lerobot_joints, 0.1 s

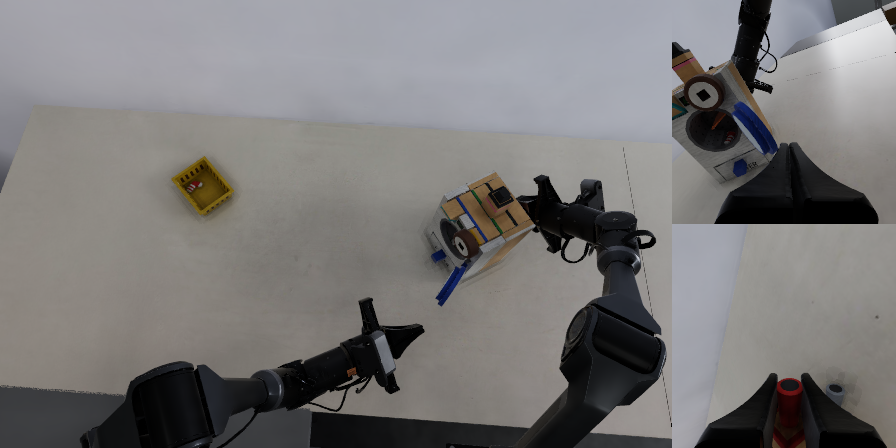R joints -23 128 -89 57 45 -6, 508 -401 80, 61 37 -70, -59 -38 -71, 17. L joints -63 119 -48 -3 -56 28, 228 -167 135, 45 -88 -18, -84 -34 -43, 0. Camera 71 -36 966, 39 2 -92, 6 -100 0
{"right_j1.pos": -23.4, "right_j2.pos": 128.0, "right_j3.pos": -89.5, "right_j4.pos": 57.1, "right_j5.pos": 44.7, "right_j6.pos": -5.6, "right_grip.pos": 17, "left_j1.pos": -63.3, "left_j2.pos": 118.7, "left_j3.pos": -48.5, "left_j4.pos": -2.9, "left_j5.pos": -56.1, "left_j6.pos": 28.0, "left_grip.pos": 0}

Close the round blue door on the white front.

{"right_j1.pos": -23.4, "right_j2.pos": 128.0, "right_j3.pos": -89.5, "right_j4.pos": 57.1, "right_j5.pos": 44.7, "right_j6.pos": -5.6, "right_grip.pos": 0, "left_j1.pos": -65.2, "left_j2.pos": 131.7, "left_j3.pos": -65.7, "left_j4.pos": -10.4, "left_j5.pos": -54.7, "left_j6.pos": 36.1, "left_grip.pos": 0}
